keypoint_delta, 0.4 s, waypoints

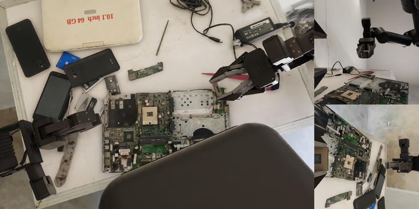R 145 631 163, -80 52 -30, -34 2 94, 36. L -144 623 92, 93 0 36, 1 100 -1, 48. Camera 758, 0 98 19, 100 0 0

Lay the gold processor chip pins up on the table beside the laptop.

R540492502519531514524531503 L461499492499506502500497501
